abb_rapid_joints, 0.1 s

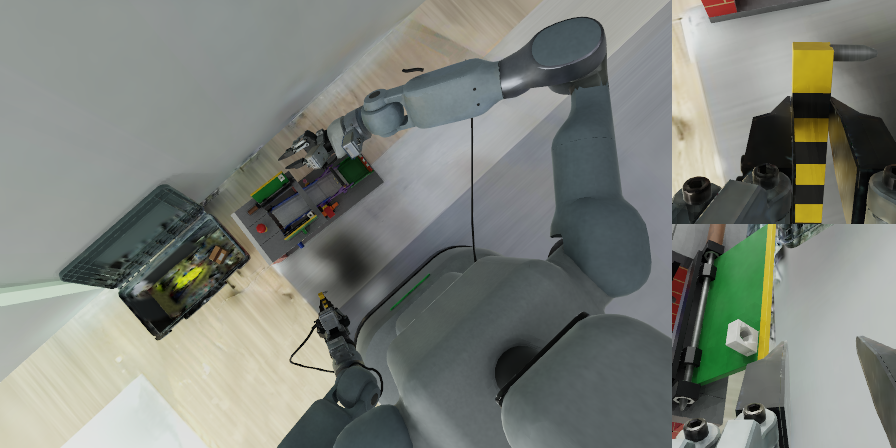R joints 20 47 -87 91 32 9 -7, 546 18 349, 37 78 -51, 81 1 59, 30. L joints 44 -13 75 -133 -53 -10 -55, 197 204 224, 61 -16 -78, -28 -96 -2, 14. Camera 294 68 1283, 4 -4 -100, -68 -74 0
T_ROB_R: MoveAbsJ [19.8,46.9,-86.7,91.0,31.8,9.4,-6.9], vmax, fine, tool0;
T_ROB_R: g_MoveTo 29.9;
T_ROB_L: MoveAbsJ [44.5,-12.6,74.8,-133.5,-53.2,-10.2,-55.5], vmax, fine, tool0;
T_ROB_L: g_MoveTo 13.6;

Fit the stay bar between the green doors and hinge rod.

T_ROB_R: MoveAbsJ [18.0,43.9,-87.9,92.9,26.2,14.0,-2.4], vmax, fine, tool0;
T_ROB_R: g_MoveTo 31.1;
T_ROB_L: MoveAbsJ [47.4,-12.4,73.4,-133.8,-47.5,-10.3,-55.3], vmax, fine, tool0;
T_ROB_L: g_MoveTo 0.0;
